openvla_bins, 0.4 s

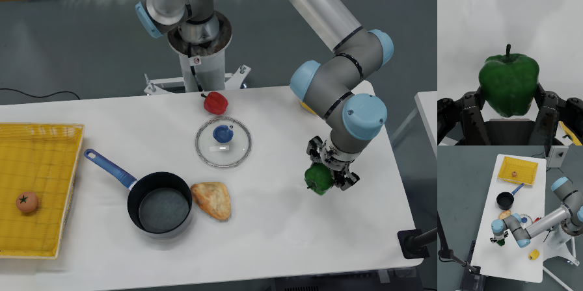R 270 74 941, 1 43 90, -60 -72 35, 67. Camera 1020, -2 -44 -90

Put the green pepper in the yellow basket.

126 128 128 128 128 128 79
